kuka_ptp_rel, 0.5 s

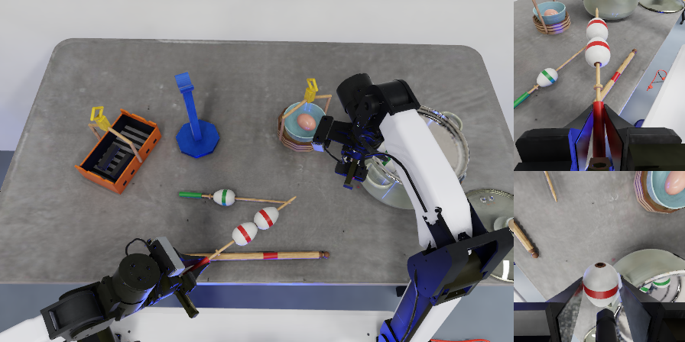R joints 17 107 110 -88 4 -51, 350 -214 180, 6 -6 -100, 92 -39 8, 41. L joints -57 37 26 -25 -4 -1, 151 97 131, 47 -63 -61, -80 -60 0, 13. Camera -6 -1 852, 45 -1 -89, 1 -100 2

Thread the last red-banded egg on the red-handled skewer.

R: PTP_REL {A1 3.84, A2 -0.24, A3 -2.57, A4 2.23, A5 1.07, A6 -16.17}
R: GRIP(0.0)
L: GRIP(0.0)
